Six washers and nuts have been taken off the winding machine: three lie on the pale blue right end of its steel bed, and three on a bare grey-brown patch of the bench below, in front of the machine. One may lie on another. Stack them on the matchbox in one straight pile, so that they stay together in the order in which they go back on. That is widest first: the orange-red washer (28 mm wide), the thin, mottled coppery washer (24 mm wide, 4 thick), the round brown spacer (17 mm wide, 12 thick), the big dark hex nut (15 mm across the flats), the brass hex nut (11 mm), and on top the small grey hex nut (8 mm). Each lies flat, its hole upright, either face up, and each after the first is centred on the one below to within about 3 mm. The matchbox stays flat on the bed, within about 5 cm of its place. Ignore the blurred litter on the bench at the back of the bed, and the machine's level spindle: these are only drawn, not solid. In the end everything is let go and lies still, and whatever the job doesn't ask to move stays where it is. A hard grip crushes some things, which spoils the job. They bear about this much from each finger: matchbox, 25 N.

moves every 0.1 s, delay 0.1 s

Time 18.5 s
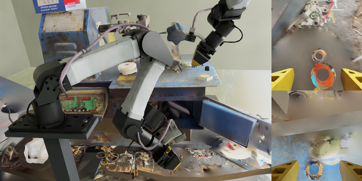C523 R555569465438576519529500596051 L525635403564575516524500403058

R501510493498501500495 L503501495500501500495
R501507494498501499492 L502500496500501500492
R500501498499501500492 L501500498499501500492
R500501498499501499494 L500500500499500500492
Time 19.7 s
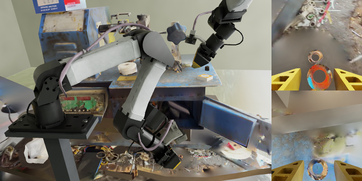C523 R555571464438576518530502595036 L526636402564575516524500403039

R501501499500500499492 L500500500500500500492
R501501499500500499492 L500500500500500500492
R501501500500500499492 L500500500500500500492
R501501500500500499492 L500500500500500500492
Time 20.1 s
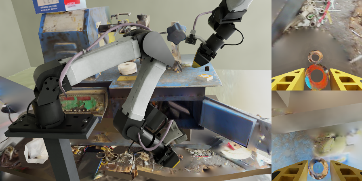C523 R556571463438576518530502595025 L526636402564575516524500403028

R501500501500500500492 L500500500500500500492
R501500501500500500495 L500500500500500500495
R500500501500500500495 L500500500500500500495
R499485504503500500506 L508485504501500497506
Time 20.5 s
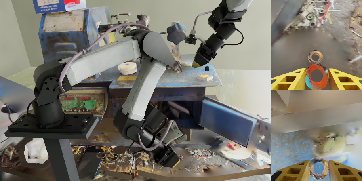C523 R556571463438576518530502595023 L526636402564575516524500403027

R499470506506500500500 L516469509503500495500
R500469506506500500500 L516456506502498495500
R499468508507500501500 L516445503502495495500
R497467508507499503500 L515445495501490495500
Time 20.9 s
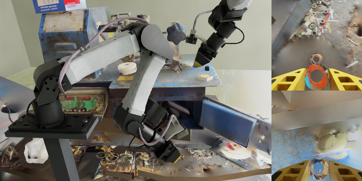C523 R557571463440578518531502595023 L528629403566573517524500403027

R496466508507499503500 L512450490500486497500
R495465508507499504500 L510454490500483497500
R495463509507499504500 L510452494500479497500
R495462510507499504500 L509451496500476497500
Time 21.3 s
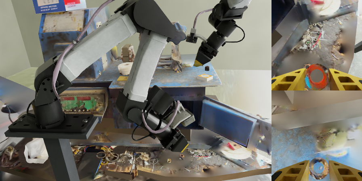C523 R557570462441579517531503595023 L532615398564573523533500406027

R495462511508499504500 L509456499500478496500
R496461513509499504500 L510454501501476494500
R497459513509498504500 L508453502501475496500
R496459513509498504500 L508457503501478495500
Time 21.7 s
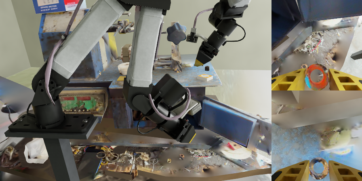C523 R557569460441580515531505595023 L534604395557575534551501414027

R501460513510498504500 L516451507502477492500
R506461511510497504500 L520449509502475493500
R507462511511497504500 L521454507503480491500
R510463510511497504500 L527448510503478488500
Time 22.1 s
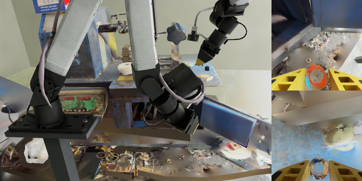C523 R559568459442580513531507595023 L537593394546576547569503427027

R510465507510496505500 L522450512503476492500
R507467505509496505500 L519456511503480492500
R508471503509496505500 L526450514503479489500
R510473500508495505500 L524450517503477492500
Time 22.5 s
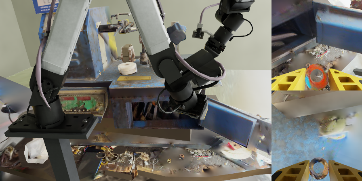C523 R563566459442580515531505595023 L540585396535576555580506440027

R506473500507496506500 L522457514503481491500
R508474501508496506500 L526454517503480488500
R509474499508495506500 L520457521502477493500
R511473498507495506500 L524455529502474493500
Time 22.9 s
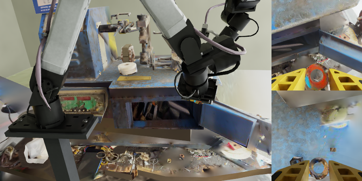C523 R569566456442581513530506595023 L545573399522576561591508458027

R512473500508495506500 L527460533503473492500
R506473504509496506500 L515478529503479494500
R502473504509496506500 L511485529503481494500
R499472504508496506500 L508487527502483497500
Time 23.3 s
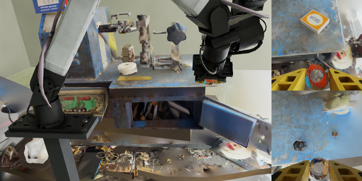C523 R573566454442581511529507596023 L552565406512575565597504477027

R499472504508497506500 L509486529502483497500
R499472506508497506500 L509487527503485496500
R500471506508498506500 L506491523503489497500
R499471507509497506500 L503495521503492498500
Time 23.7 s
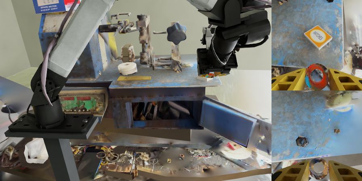C523 R574566453442581510527507596023 L556562412503575566600504492027

R499471508509498506500 L501497519503493499500
R499471507509498506500 L500497518502494499500
R498472506508498506500 L500497517502495499500
R498472506508498506500 L500497517502495500500
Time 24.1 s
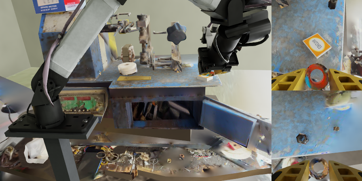C523 R575565453442581511527507596023 L557562416500575566600502497027

R498473506508498506500 L500497517502495500500
R497473507508498506500 L500498514502496500500
R497473507508498506500 L499497511502497500500
R496473507508498506500 L499497509502498500500
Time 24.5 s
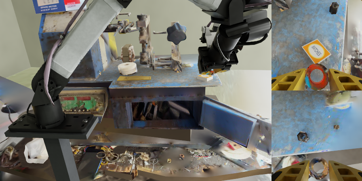C523 R576565453442580511527507596023 L557562418498575566600502500027

R496473508508498506500 L499497508502498500500
R496473508508498506500 L498497508502498500500
R496477507507498505500 L498497508502498500500
R497484506505498503500 L498497507
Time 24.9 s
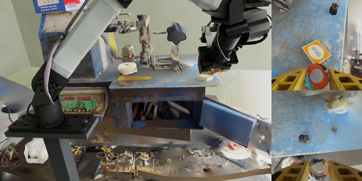C523 R576561453439578513526505596023 L557562419498575566600502501027

R498491505503499502500 L499498505
R499495505 L499499502
R500497504
R501499503
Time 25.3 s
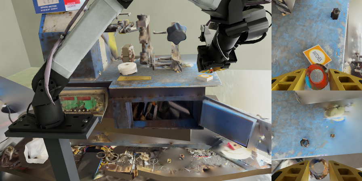C523 R575558454437576514525503597023 L557561420497574567600502502027

hold
hold
R501502500
R500503500
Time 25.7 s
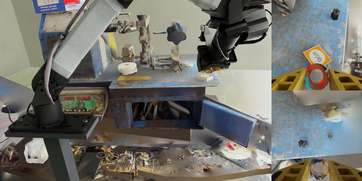C523 R575557454437576515525502597023 L557561421497574567600502502027

R500503500
R500503499
R500503499
R500503499
R500503499
R500503499 L500503506
R500502499 L500506511
R500502499 L500507512
R500502499 L501508512
R500502499 L503507509
R500502499 L504506508
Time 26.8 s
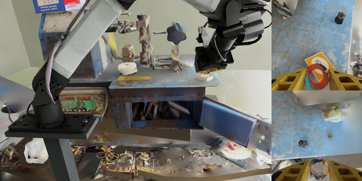C523 R575557454437576515525502597023 L556563424496574567600502504027

R500502499 L504506507
R500502499 L503507506
R500502499 L504508505
R500502499 L503508504
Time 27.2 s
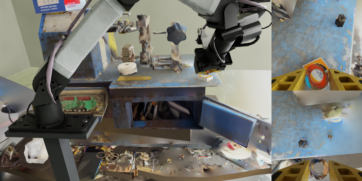C523 R575557454437576515525502597023 L556564427496574568600502504027

R500502499 L502507502
R500502499 L502505501
L502504500
L502503500
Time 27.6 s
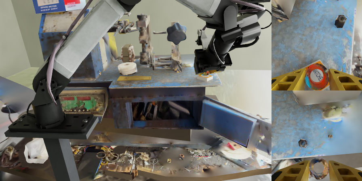C523 R575558455437576515525502597023 L556565427496573568600502504027

L502504500
L502504500
L501504499
L500504499
L500503499
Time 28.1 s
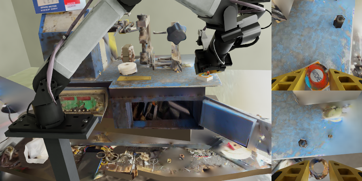C523 R575558455437576515525502597023 L557566428497574568600502503027

L500502499
hold
hold
hold
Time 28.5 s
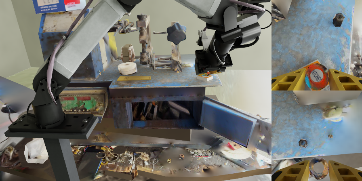C523 R575558454437576515525502597023 L557566427497574567600502502027

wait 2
L499502499
L499503499
L498503499
L498503499
L498502500
hold
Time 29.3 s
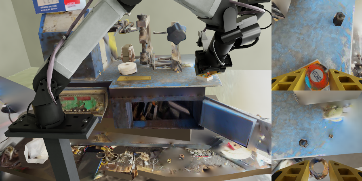C523 R575558454437576515525502597023 L557567427497574567600502502027

hold
L499501499500500501528
L500500500500500500528
L500500500500500500514
hold
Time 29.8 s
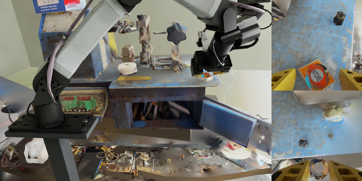C523 R575558454437576515525502597023 L557567427497574567600502502054

hold
hold
L501485500501500498514
L503470501502500496514
L503463501502500495507
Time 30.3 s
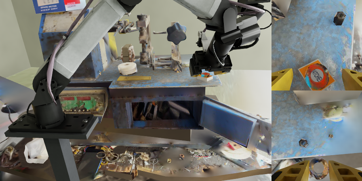C523 R575558454437576515525502597023 L557567427497574567600503502064

L504456493503500494500
L505448485504500493500
L504454473505500491500
L505464463507500490500
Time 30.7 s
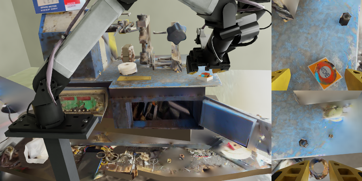C523 R575558454437576515525502597023 L554563426494575566600505502068

L501476455507500492500
L501481468506499494500
L497486472505498494495
L494489471506498494495
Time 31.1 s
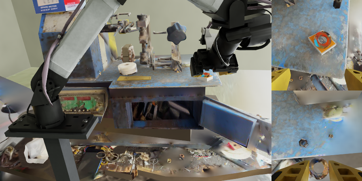C523 R575558454437576515525502597023 L555562413498572569600503500067

L490494467506498495492
L496488472505499493492
L495490474505498492492
L491495476505497493492
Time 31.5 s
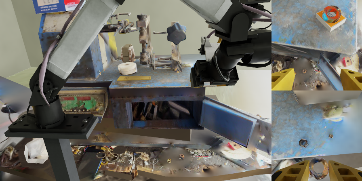C523 R575558454437576515525502597023 L550568402496571571600505500054

L487501474506497493492
L494497478505499493492
L494502482504499493492
L492508486504498493495
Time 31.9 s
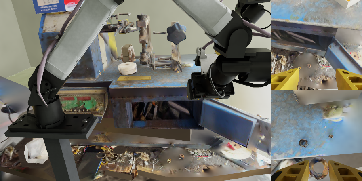C523 R575558454437576515525502597023 L545573396495569573600505502043

L486517484504498495500
L491511486504499495500
L492518489504499496500
L491526493504498497500
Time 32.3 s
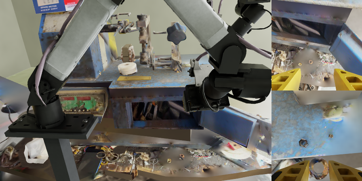C523 R575558454437576515525502597023 L541579392496568574600502503041

L486535494504498499500
L489526494503499500500
R497500492 L492525496503499499495
R494500484500499500500 L496527498504499498495
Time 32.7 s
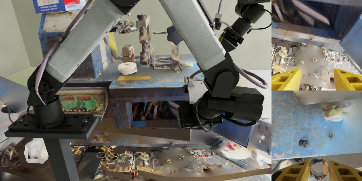C523 R575558454437576514525502597023 L536590391494567574600502505039

R493495479501498500500 L493535500504499499500
R495483488504498500500 L493527500504499500500
R491474486507497499500 L495525501503499500495
R487473478508496499500 L499527504503499498495
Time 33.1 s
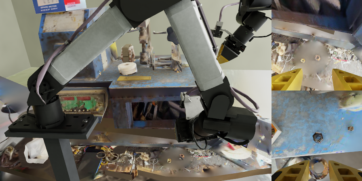C523 R575564447437577510525509596023 L533602391492566575600503507035

R484476469507495499500 L500534506504499498500
R487479478506496500500 L501524505503499499500
R488481479506496500500 L505522507503499497500
R488484479506496500500 L512520510503499495500
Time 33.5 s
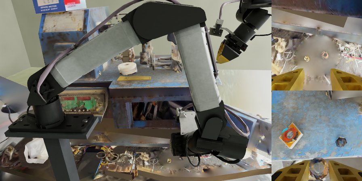C523 R571561437437577509522507597023 L529615392490565576600506508032

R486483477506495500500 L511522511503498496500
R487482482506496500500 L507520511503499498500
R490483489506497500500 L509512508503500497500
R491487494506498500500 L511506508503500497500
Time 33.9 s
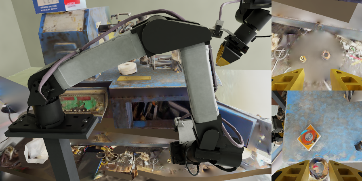C523 R567560429436577507518507598023 L528624395489564576599505510032

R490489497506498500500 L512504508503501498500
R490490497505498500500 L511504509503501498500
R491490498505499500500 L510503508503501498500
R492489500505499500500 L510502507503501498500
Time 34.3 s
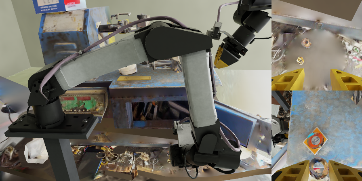C523 R565562427436577507517506598023 L528627397489564576599504511031

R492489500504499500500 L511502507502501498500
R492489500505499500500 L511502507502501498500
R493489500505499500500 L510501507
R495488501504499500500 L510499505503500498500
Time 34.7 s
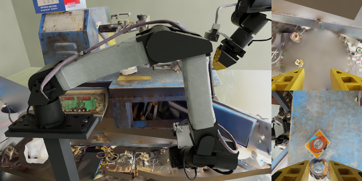C523 R563563426436577506517506598023 L528629398489564576599505511031

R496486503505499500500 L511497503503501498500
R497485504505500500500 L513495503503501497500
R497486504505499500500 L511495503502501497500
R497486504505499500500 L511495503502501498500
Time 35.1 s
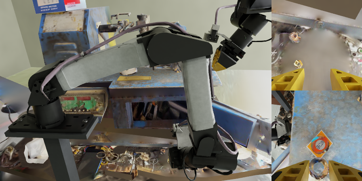C523 R563563426436577506517506598023 L528630398489564576599504511031

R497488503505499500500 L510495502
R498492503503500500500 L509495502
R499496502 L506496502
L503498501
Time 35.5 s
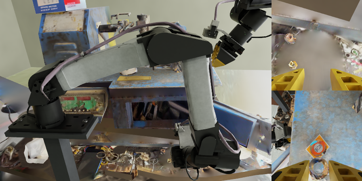C523 R562560426436576509516502599023 L530629399491563577599503510031

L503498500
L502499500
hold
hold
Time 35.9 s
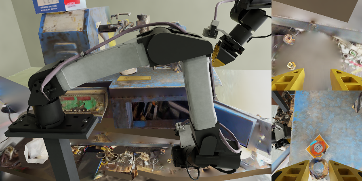C523 R562560426436576509517502599023 L531629399491562578600502510031

R494504501
R489507502
R489508500
R491511497
R493514497497501499500
